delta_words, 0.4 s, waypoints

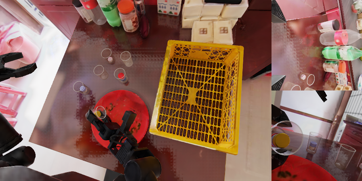R -322 623 99, -74 25 62, 39 92 9, 50. L -574 475 331, 45 60 66, 82 1 -57, 103. Camera 722, -18 94 30, 98 19 0

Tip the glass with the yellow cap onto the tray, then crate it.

R left 26 down 11 near 22 tipnear 18 tipleft 18 close 26
